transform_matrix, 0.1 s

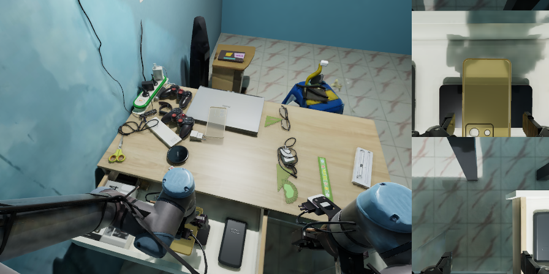R 345 -241 129, 0 0 -100, 2 100 0, 88. L 376 128 -25, 0 0 -100, 2 100 0, 88. Camera 151 7 762, 61 15 -78, 24 -97 1
right matrix: -1.000 0.021 0.001 0.345 0.021 1.000 -0.001 -0.241 -0.001 -0.001 -1.000 0.129; gripper: 0.088
left matrix: -1.000 0.022 0.001 0.376 0.022 1.000 0.003 0.128 -0.001 0.003 -1.000 -0.025; gripper: 0.088

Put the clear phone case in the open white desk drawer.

right matrix: -1.000 0.020 0.000 0.345 0.020 1.000 -0.002 -0.241 0.000 -0.002 -1.000 0.128
left matrix: -1.000 -0.020 0.000 0.432 -0.020 1.000 0.002 0.126 0.000 0.002 -1.000 0.036
